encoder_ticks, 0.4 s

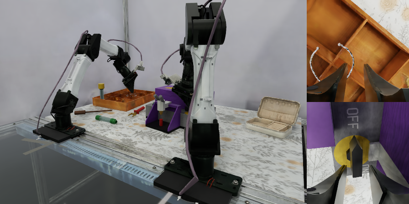R joints 29 99 75 -50 -5 -54, 321 -137 103, 21 22 -95, 97 -13 19, 30. L joints 11 129 112 -53 34 54, 503 334 92, 39 -47 -79, -76 -65 1, 23. Camera -482 -471 350, 81 53 -26, 55 -84 -1
2380,3179,2907,1479,1987,1436,30,2172,3518,3321,1449,2434,2657,23

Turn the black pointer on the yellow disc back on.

2386,3187,2890,1512,1989,1441,29,2172,3526,3284,1488,2413,2660,20
